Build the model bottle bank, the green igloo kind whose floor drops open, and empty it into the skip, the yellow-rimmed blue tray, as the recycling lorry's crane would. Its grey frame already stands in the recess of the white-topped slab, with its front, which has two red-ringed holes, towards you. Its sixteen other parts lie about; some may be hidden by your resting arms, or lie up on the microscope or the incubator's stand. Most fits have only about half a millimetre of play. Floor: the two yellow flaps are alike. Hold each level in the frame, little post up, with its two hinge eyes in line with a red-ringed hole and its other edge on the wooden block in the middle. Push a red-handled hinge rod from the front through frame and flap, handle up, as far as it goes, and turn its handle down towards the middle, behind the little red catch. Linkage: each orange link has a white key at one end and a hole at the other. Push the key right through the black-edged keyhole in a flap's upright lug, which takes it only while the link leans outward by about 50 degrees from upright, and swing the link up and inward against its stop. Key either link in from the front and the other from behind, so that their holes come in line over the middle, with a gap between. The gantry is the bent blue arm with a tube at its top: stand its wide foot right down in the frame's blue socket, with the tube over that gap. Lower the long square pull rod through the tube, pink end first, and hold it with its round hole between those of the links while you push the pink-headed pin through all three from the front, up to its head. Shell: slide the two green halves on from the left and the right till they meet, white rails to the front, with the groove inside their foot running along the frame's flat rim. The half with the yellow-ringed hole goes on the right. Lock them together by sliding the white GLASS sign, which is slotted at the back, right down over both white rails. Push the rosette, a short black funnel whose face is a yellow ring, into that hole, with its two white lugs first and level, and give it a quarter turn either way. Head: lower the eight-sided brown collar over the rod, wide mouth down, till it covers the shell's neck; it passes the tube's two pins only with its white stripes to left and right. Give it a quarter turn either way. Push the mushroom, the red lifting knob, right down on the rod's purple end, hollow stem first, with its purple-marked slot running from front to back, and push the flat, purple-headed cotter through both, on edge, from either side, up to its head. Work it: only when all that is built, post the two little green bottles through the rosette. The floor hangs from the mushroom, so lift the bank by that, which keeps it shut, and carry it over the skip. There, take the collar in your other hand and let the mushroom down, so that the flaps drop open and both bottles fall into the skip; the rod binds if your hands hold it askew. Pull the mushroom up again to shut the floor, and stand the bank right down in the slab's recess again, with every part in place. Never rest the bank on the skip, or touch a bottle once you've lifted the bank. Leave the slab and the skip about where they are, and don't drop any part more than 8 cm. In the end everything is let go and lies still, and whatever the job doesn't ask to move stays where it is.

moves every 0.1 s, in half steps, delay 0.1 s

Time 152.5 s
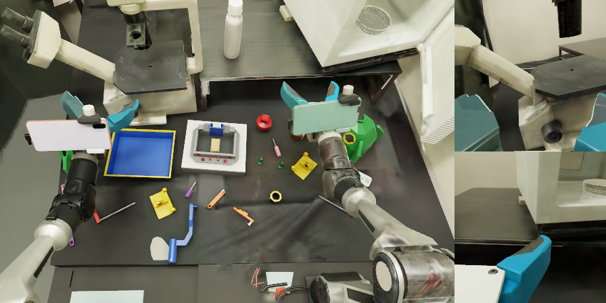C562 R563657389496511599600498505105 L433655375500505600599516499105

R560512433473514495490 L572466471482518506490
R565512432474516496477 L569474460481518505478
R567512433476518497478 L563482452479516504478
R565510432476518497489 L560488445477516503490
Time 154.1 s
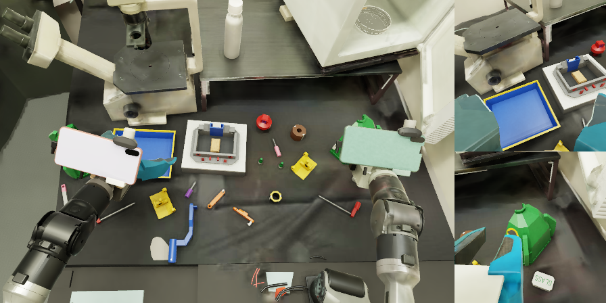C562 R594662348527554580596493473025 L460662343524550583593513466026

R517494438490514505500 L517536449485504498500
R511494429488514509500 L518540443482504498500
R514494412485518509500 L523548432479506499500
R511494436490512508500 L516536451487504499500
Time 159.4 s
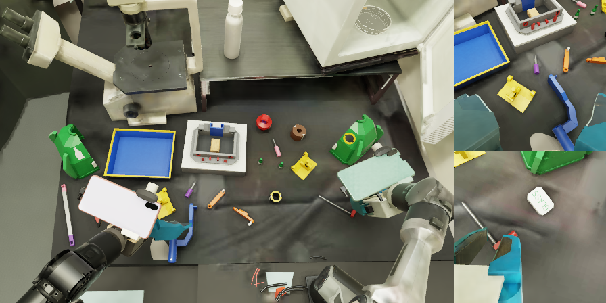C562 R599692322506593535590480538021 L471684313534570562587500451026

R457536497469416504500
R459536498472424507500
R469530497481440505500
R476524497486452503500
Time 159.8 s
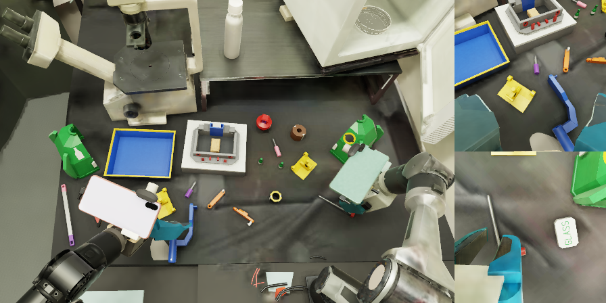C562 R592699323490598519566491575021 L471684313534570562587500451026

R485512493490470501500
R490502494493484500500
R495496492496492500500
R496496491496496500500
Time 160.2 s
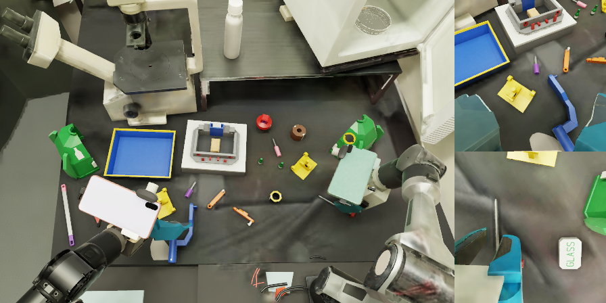C562 R590702324487598514554495584021 L471684313534570562587500451026

R496496491496496500500
R496496491496496500500
R497496489496496500500
R497496489496496500500
R496496491496496500500
R496496491496496500500
R497496489
R497496489
R496496491
R496496491496496500500
R497496489496496500500
R497496489
R496496491496496500500
R496496491496496500500
R497496489
R497496489
R496496491
R496496491496496500500
R497496489
R497496489
R496496491
R496496491
R497496489
R497496489
R497496489
R496496491
R496496491496496500500
R498496492
R499496494
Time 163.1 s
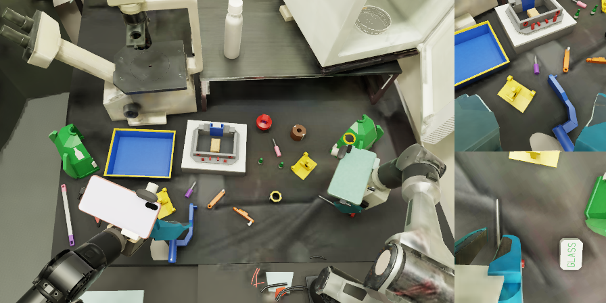C562 R590702323487598513553496584021 L471684313534571562587500451026

R499496494
R497508493
R495522492496496500500
R495532492494496501495
R494534494494496501495
R496528495
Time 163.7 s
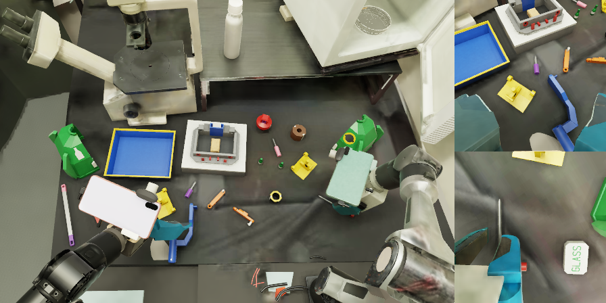C562 R589704322485598511553498585018 L471684313534571562587500451026

R497522498
R497520498
R496520500
R494516499
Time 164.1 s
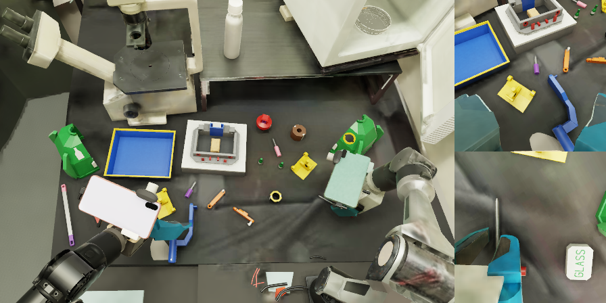C562 R589708322486598510552499585017 L471684313534571562587500451026

R494514499
R494514499
R494512499
R494508499
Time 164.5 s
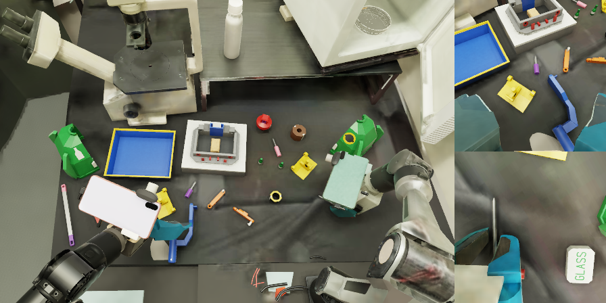C562 R590710322486598510552498585017 L471684313534571562587500451026

R494504499
R494504499
R494504499
R494504499
R494504499
R494504499
R494504499
R494504499
R494504499
R494502499
R494504499
R494504499500500500494
R494504499500500500494
R496502500500500500492
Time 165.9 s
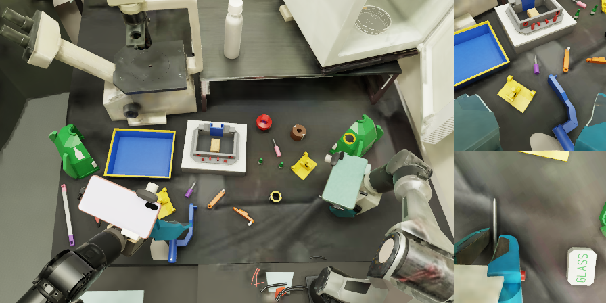C562 R589710322486598510551499586013 L471684313534571562587500451026

R498502499500500500493
R498502499500502500495
hold
hold
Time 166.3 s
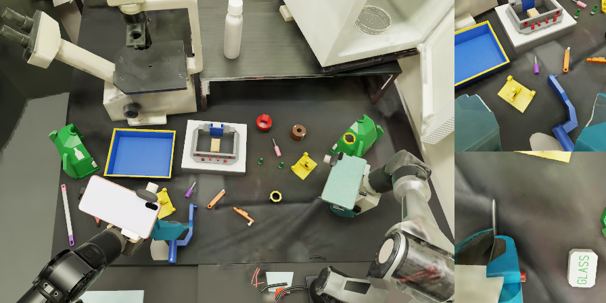C562 R589711322486598510551499586004 L471684313534571562587500451026

hold
R498500499500502500504
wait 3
R500498500 L510486499498494487500
R500494500 L518472497498488473500
R500484500 L533448497496478453505
R500472500 L542428497497472437505
R500466504503486495500 L550406495495470420505
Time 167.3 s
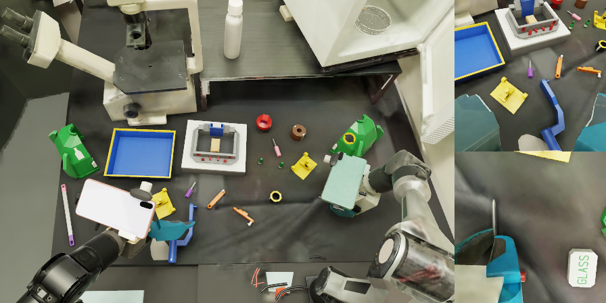C562 R589711322486598510552499586004 L474680312540566563590487458029

R498462508506472490500 L556390492493470409500
R496458510510450483500 L555382487490474402500
R495452511512436477500 L550378484486476400500
R493446515513420471500 L540374480486480400505
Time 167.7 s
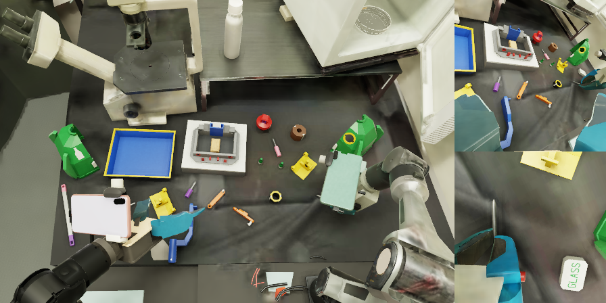C562 R587706323489599511537494593004 L483664309556546569578444473032

R492440516513412468500 L534370476485484399505
R492438521515406464500 L521368473483490398500
R491436523513406463500 L513370471481494397500
R487436525513406463500 L501374472478500398500
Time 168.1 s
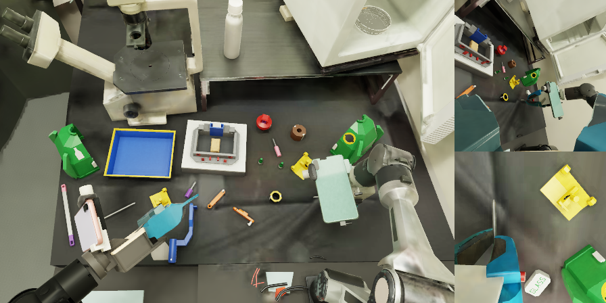C562 R583699326497599516488484598004 L488644305568517572539409485036

R486434527514406462500 L490378475476502398500
R483434527512406461500 L473388483473504399500
R481432531513408459500 L461398490470506400500
R478432531513408459500 L449416504467506400500
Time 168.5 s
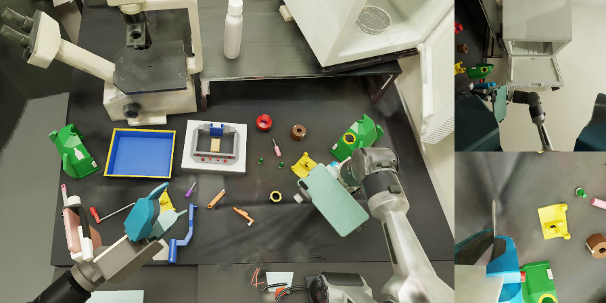C562 R579691329506597523437486577004 L487626300570488571486401497036

R477430533513410459500 L439430514464506403500
R473430537513410456500 L431454535458504404500
R470430538514410455500 L428472548454502406500
R465430537515410453500 L434502565447500411500
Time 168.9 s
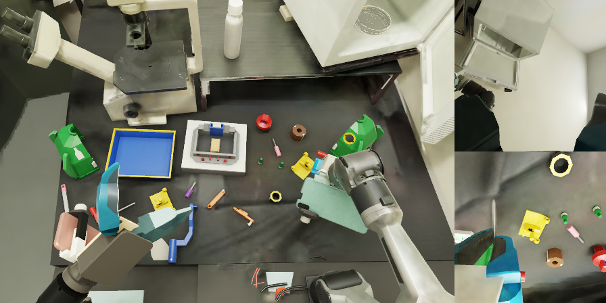C562 R573684334511594532406499534004 L479616302559468574438423516036

R463430538518412452500 L446526577442500415500
R459428540519414450500 L473558589435500422500
R458426542520416449500 L493574595435498427500
R451426545521416447500 L522588591435496434500
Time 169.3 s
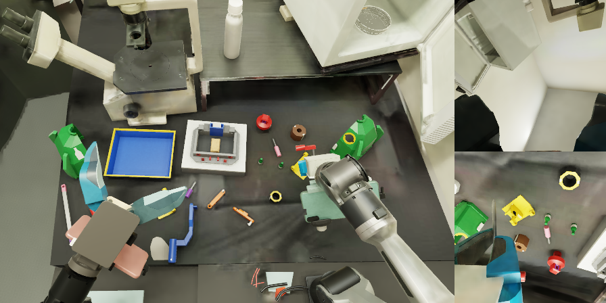C562 R565676339514588545404523485004 L472621314543472586412468534036

R445424548524418446500 L539592585436494440500
R435424549526420446500 L559590576440494444500
R428422552529420445500 L569580568445494448500
R419422551532422444500 L579578558452494452500
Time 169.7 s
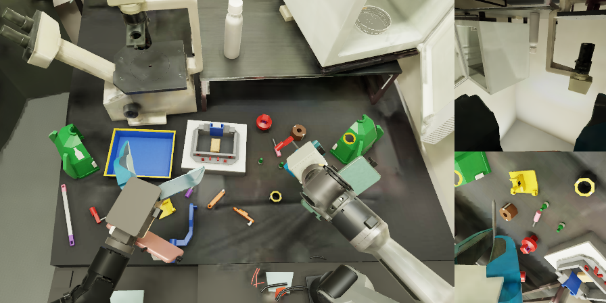C562 R555669344514580559432551447004 L479639328535494593407509536036

R411428549533424443500 L585580552457494455500
R401434547537426440500 L582574543463494461500
R392442542537428440500 L576570537467494466500
R381448533541428441500 L557548526477494472500
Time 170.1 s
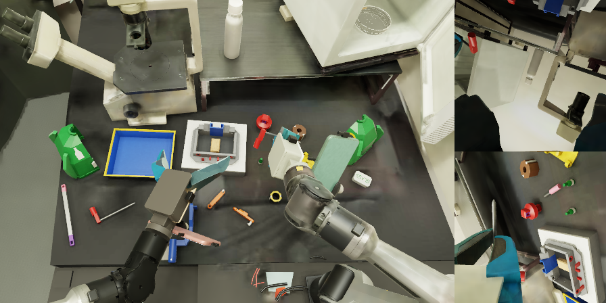C562 R540660351506566575478574437004 L492656337533512594410536527036

R371454526543428442500 L545536518485494479500
R376464515540436450500 L527516510492496486500
R384470509536444456500 L515498507498498492500
R409478503529458468500 L506488506
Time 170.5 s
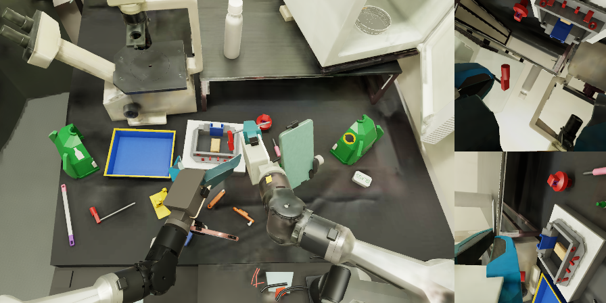C562 R519656354491550586526585454004 L499663339532519593414546520036

R432482500522468476500 L504488505
R461484502516482486500 L505488503
R485482505510492492500 L504488505
R496482507507498497500 L504488505
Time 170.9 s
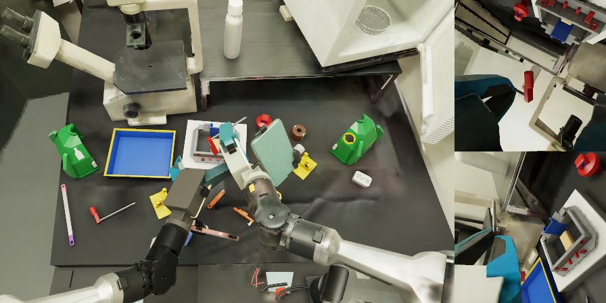C562 R508656353481544588543584468004 L499663339532519593414547520036

R500482507 L504488505
R500482507 L505488503
R500482507 L505488503
R500482507 L504492505
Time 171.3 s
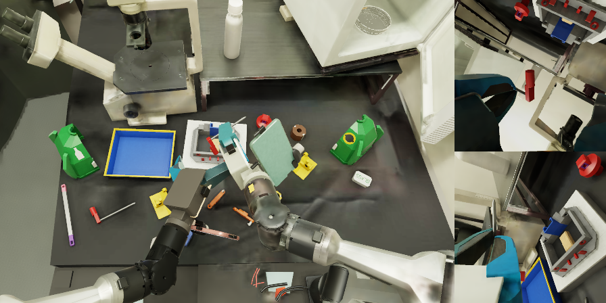C562 R508656353481543588544584468004 L499663339532519593414547520036

R500482507 L502494504
R499482506 L503494502
R500484504 L502492504
R500488504 L502492504
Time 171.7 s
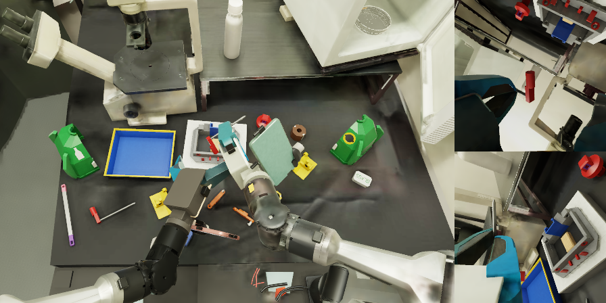C562 R508656353480543588545584469004 L499663339532519593414548520036

R500490504 L502492504
R501490503 L502492504
R501490503 L502492504
R501490503 L502492504
R501490503 L503492502
R501490503 L503494502
R501490503 L501496503
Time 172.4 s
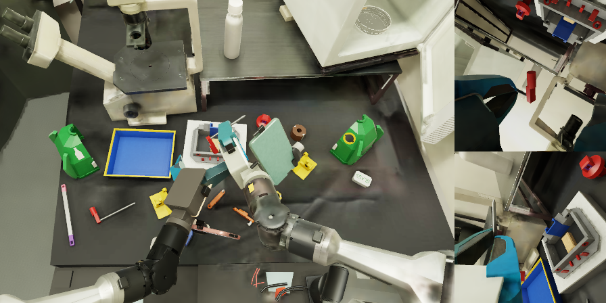C562 R508655353480542588545584470004 L499662339532518593415548520036

R501492503
R501494503
R502496501
hold
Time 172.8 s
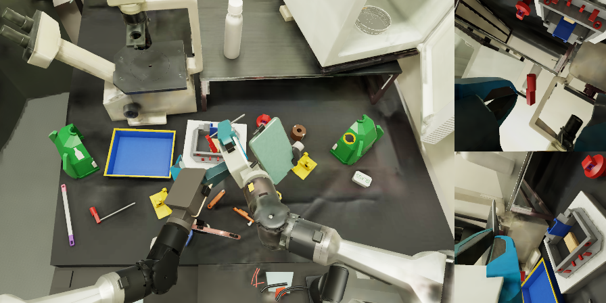C562 R507655353480542589544584470004 L499662339532518593415548520036

hold
R503500502
R503500502
hold
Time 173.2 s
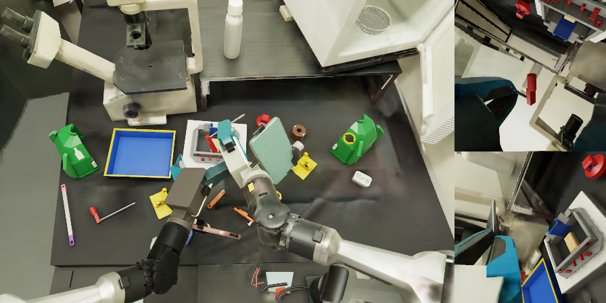C562 R507654353480542589544585470004 L499662339532518593415548520036

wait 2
L503508502499498497500
L506514506499496497500
L509512512
L510506513
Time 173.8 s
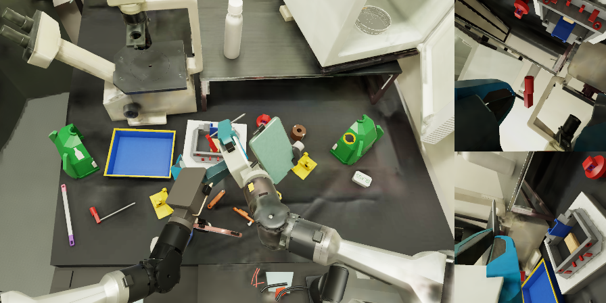C562 R508654353480542589545584470004 L500663341530518594415549518036

L509502515
L507502516
L507506516
L509508515
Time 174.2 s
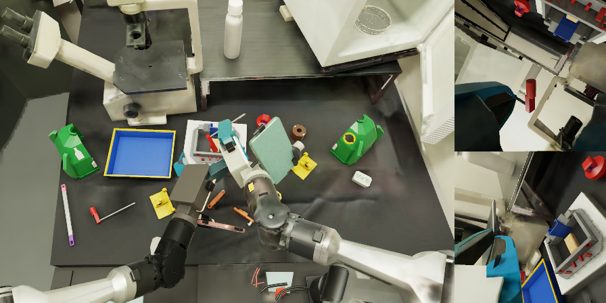C562 R508654353480542589545584470004 L501663343530517594415549518036

L510508511
L507508504
L506508499
L504508498
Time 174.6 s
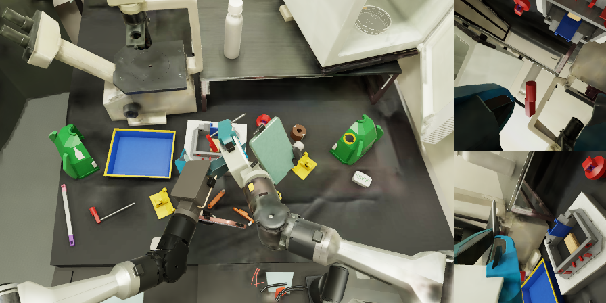C562 R508654353480542589545584470004 L501663345530516594415549519036

L504508498
L504508498
L504508498
L504508498
L504508498
L504506498
L503504499
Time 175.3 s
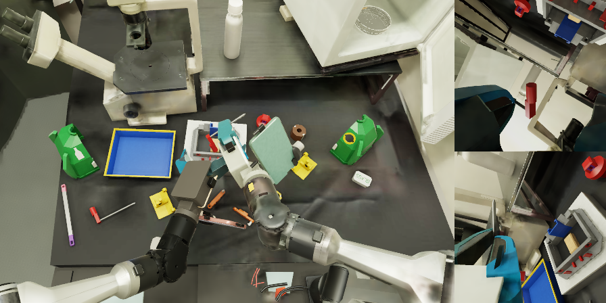C562 R508654353480542589545584470004 L502664345530517594415549519036

hold
hold
hold
L500500500500500500464
L500500500500500500464
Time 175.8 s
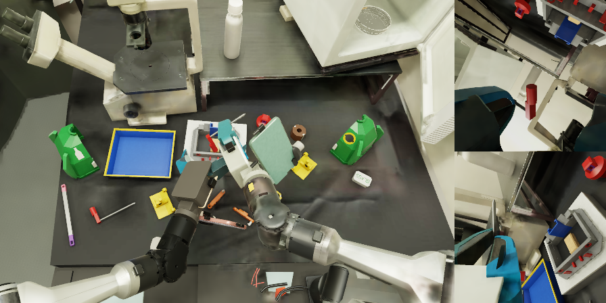C562 R508654353480542589545584470004 L502664345531517594415549519029

L500500500500500500479
L500500500500500500490
L501500498500500500490
L501500498500500500490
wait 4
R500500500500500500514
R500500500500500500514
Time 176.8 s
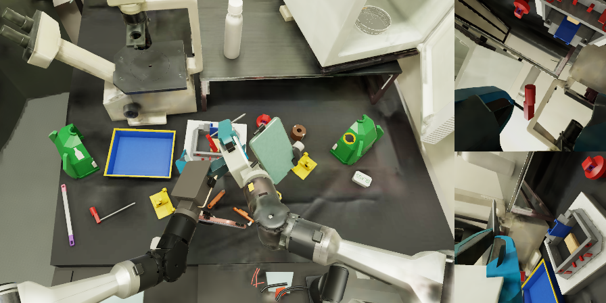C562 R508654354480542589544585470006 L502664345530518594415549518011

R500500500500500500509
hold
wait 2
R502494489
R503492480
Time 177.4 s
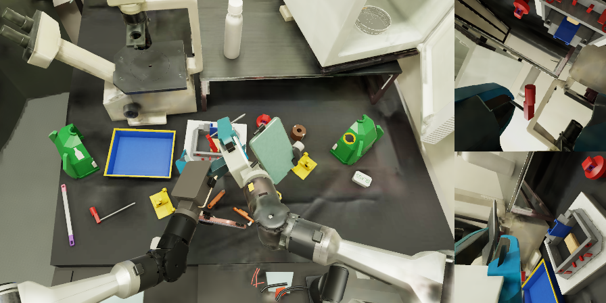C562 R508654354480542589544585470016 L502664345530518594415549518011

R507488476
R509490482
R511490486
R509492485
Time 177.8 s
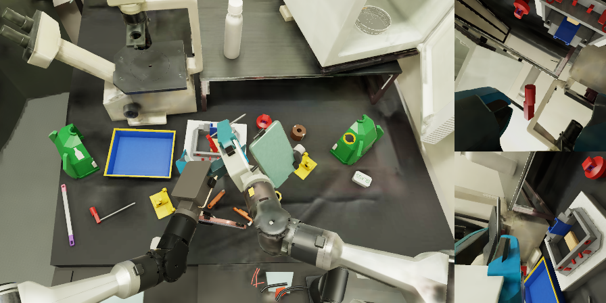C562 R508653351480541589545584471016 L502664345530518594415549518011

R509492482
R510490480
R512490481
R510494487
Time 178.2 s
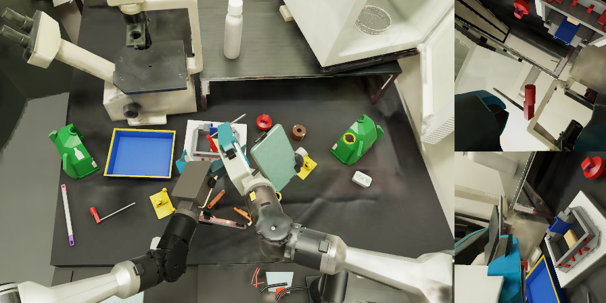C562 R508652348480541589545584471016 L502664345530518594415549518011

R509496494
R508498495
R505498496
R505498496
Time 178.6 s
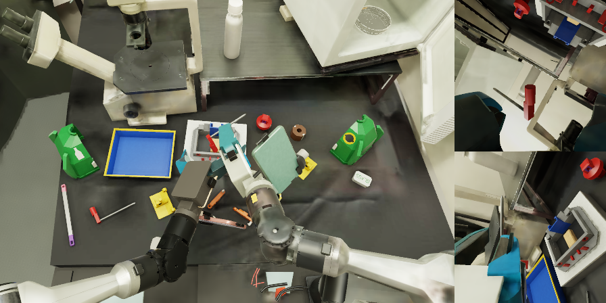C562 R509651348481541589545584471016 L502664345530518594415549518011

R507498497
R507498497
R505498496
R507498497
R507498497
R506498499
R506500499
R505498496
R522496499494508510500
R538494502488518519500
R562494505479532534500
R581490510474544545500
R598494509470556557500
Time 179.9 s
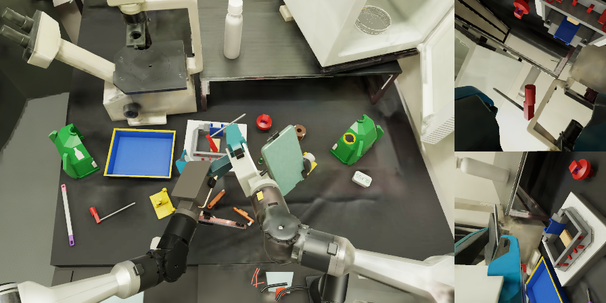C562 R514651348485546588534586461016 L502664345530518594415549518011

R606500504467560562500
R606508499466564563500
R603516497466564566500
R598528501469566566505
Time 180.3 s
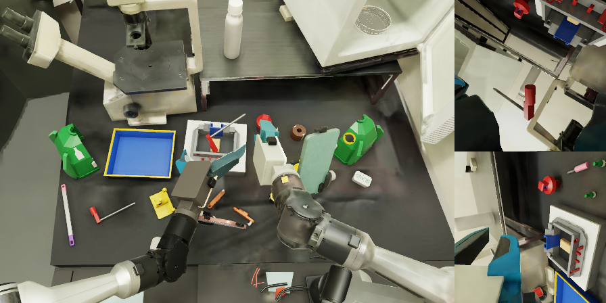C562 R531652349499558581491581442016 L502664345530518594415549518011

R595536507472568565505
R588554514476568563500
R581564521478566562500
R570580524482560559500
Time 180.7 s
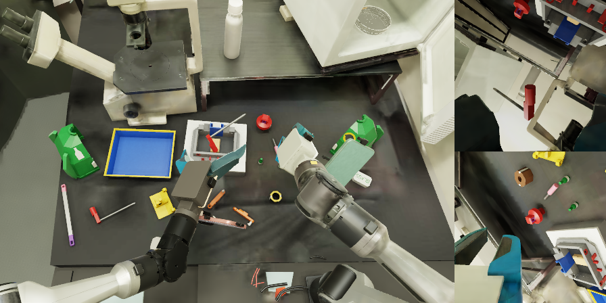C562 R550660350509572569443560444021 L502664345530518594415549518011

R563598524483556555500
R555612517483554555500
R550612514484554556500
R540604508487552555500
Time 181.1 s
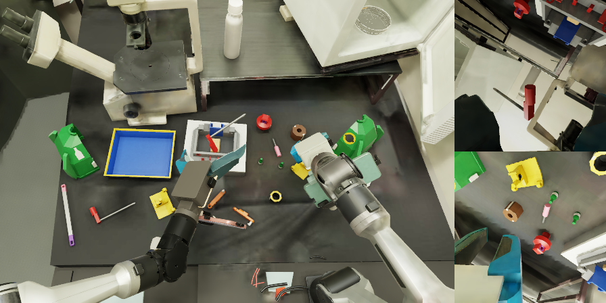C562 R563677353509582557413534464021 L502664345530518594415549518011

R532592505491550553500
R518568504494540544500
R512548507498532534500
R504522509502516520500
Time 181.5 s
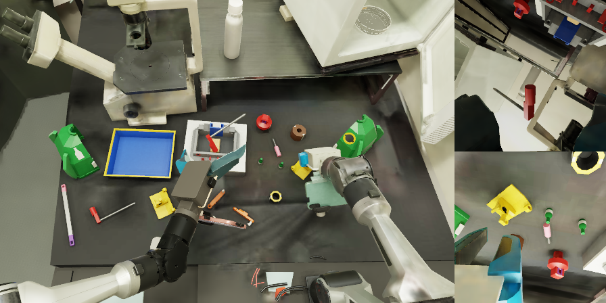C562 R569692351502588548401508489021 L502664345530518594415549518011

R498506511504508512500
R495498511504502505500
R495496511
R498496511
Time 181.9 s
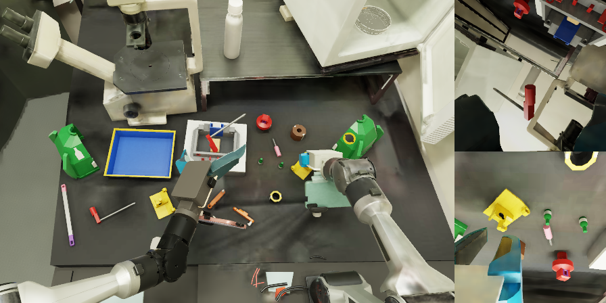C562 R569695351499588548400502494021 L502664345530518594415549518011

R498494511
R498494511
R498494511
R498494511
R498494511
R496494510
R498496508
R499498506
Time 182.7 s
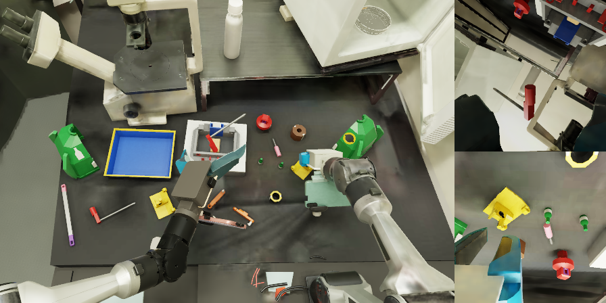C562 R569694352499588548400502495021 L502664345530518594415549518011

R498498503
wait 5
R500510507
R502520508502502501500
R502526508
